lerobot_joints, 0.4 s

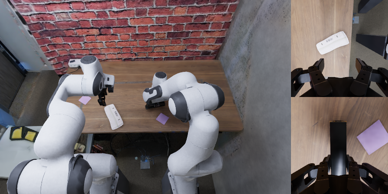R joints 4 18 12 -134 1 151 45, 497 -100 79, -2 7 -100, -97 -23 0, 31. L joints -1 -32 -3 -144 -2 113 41, 379 219 342, 1 0 -100, -100 -1 -1, 67. Camera -170 -22 1188, 55 0 -84, -3 -100 -1
{"right_j1.pos": 3.9, "right_j2.pos": 17.8, "right_j3.pos": 11.7, "right_j4.pos": -133.9, "right_j5.pos": 1.3, "right_j6.pos": 151.5, "right_j7.pos": 45.3, "right_grip.pos": 36, "left_j1.pos": -0.8, "left_j2.pos": -31.8, "left_j3.pos": -3.4, "left_j4.pos": -144.2, "left_j5.pos": -2.0, "left_j6.pos": 112.9, "left_j7.pos": 41.2, "left_grip.pos": 79}

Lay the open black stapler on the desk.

{"right_j1.pos": -2.9, "right_j2.pos": 13.2, "right_j3.pos": 17.4, "right_j4.pos": -132.7, "right_j5.pos": 16.6, "right_j6.pos": 144.8, "right_j7.pos": 34.7, "right_grip.pos": 0, "left_j1.pos": -1.5, "left_j2.pos": -23.6, "left_j3.pos": -5.5, "left_j4.pos": -135.1, "left_j5.pos": -2.4, "left_j6.pos": 111.6, "left_j7.pos": 38.4, "left_grip.pos": 79}
